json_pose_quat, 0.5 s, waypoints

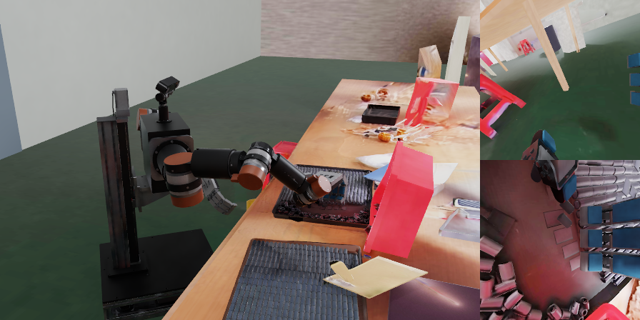R 663 -424 28, 9 3 -99, -99 -6 -10, 17, tips -98 -69 134, -90 -97 126, -65 -113 123, -39 -129 119. L 458 434 -301, 88 28 -38, 27 -96 -7, 144, tips -104 36 147, -157 204 127, -126 221 126, -95 234 127. Base. Head -33 30. Camera -207 -1996 854, 28 90 -34, 95 -30 0
{"right": {"position": [0.663, -0.424, 0.028], "rotation": [0.044, -0.729, 0.682, -0.023], "gripper": 0.017, "thumb": [-0.098, -0.069, 0.134], "index": [-0.090, -0.097, 0.126], "middle": [-0.065, -0.113, 0.123], "ring": [-0.039, -0.129, 0.119]}, "left": {"position": [0.458, 0.434, -0.301], "rotation": [0.104, -0.826, -0.095, -0.546], "gripper": 0.144, "thumb": [-0.104, 0.036, 0.147], "index": [-0.157, 0.204, 0.127], "middle": [-0.126, 0.221, 0.126], "ring": [-0.095, 0.234, 0.127]}, "base": [0.000, 0.000, 0.000], "head": [-0.575, 0.522]}

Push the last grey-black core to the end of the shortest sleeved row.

{"right": {"position": [0.663, -0.423, 0.041], "gripper": 0.023, "thumb": [-0.098, -0.068, 0.134], "index": [-0.091, -0.099, 0.128], "middle": [-0.066, -0.116, 0.125], "ring": [-0.041, -0.132, 0.121]}, "left": {"index": [-0.157, 0.205, 0.127], "middle": [-0.127, 0.221, 0.126]}, "base": [0.000, 0.000, -0.001], "head": [-0.574, 0.521]}
